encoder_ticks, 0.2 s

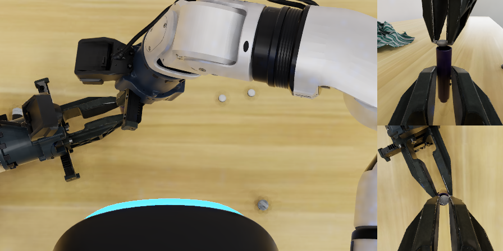R joints -89 -25 85 7 79 56 19, 260 60 106, 2 37 -93, 100 -7 -1, 8. L joints -9 35 -35 34 -43 -35 -63, 257 69 70, 33 -95 1, -95 -33 1, 13. Camera 0 1 842, 30 -1 -95, 1 -100 1
1034,1761,3018,2129,2945,2682,2262,8,1941,2442,1650,2433,1560,1654,1326,13

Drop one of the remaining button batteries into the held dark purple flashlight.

1037,1758,3020,2127,2944,2679,2263,23,1941,2442,1650,2433,1560,1654,1326,0
